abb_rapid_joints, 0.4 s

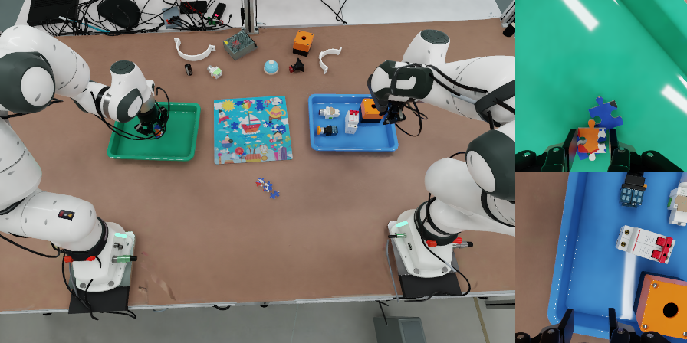R joints -36 -24 52 -157 30 137 -107, 370 -449 152, 0 0 -100, 99 14 0, 36. L joints -12 19 -5 -143 6 161 -64, 440 393 16, 0 0 -100, 67 -75 0, 34. Camera -233 9 1076, 41 0 -91, -4 -100 -1
T_ROB_R: MoveAbsJ [-36.4,-24.1,52.1,-157.1,29.7,137.4,-107.1], vmax, fine, tool0;
T_ROB_R: g_MoveTo 36.0;
T_ROB_L: MoveAbsJ [-12.2,18.7,-4.6,-143.4,6.0,161.3,-64.0], vmax, fine, tool0;
T_ROB_L: g_MoveTo 34.1;

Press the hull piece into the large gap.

T_ROB_R: g_MoveTo 36.3;
T_ROB_L: MoveAbsJ [-12.1,17.5,-4.9,-143.8,5.8,160.6,-63.3], vmax, fine, tool0;
T_ROB_L: g_MoveTo 16.3;
